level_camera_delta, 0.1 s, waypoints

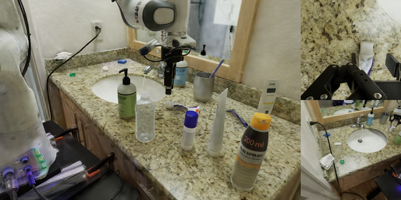R 75 316 719, -1 100 0, 23 0 97, 53. Camera 400, 0 45 89, 100 -1 0

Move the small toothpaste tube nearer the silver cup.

R502511501500501500499
